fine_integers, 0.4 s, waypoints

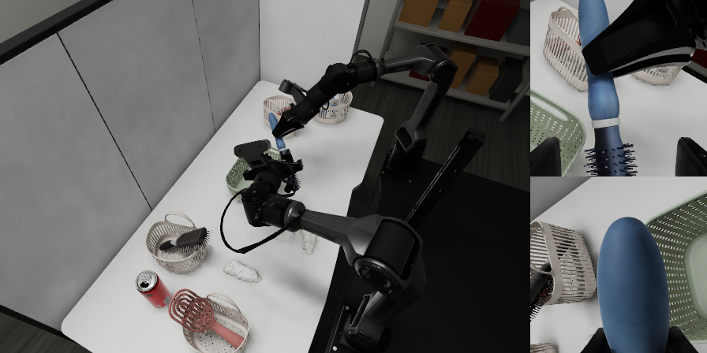R 364 -47 271, 57 44 -69, -16 -76 -62, 22. L 326 56 293, 19 -92 -34, -88 -32 37, 52. Camera 137 558 897, 25 -56 -79, -91 -41 0
36378,-4673,27051,-24010,4667,-6917,2249,32643,5623,29276,17984,-9462,8992,5150

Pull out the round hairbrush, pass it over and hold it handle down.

35568,-3911,29418,-23323,3887,-7349,0,32618,3979,29808,17828,-9672,8694,5224
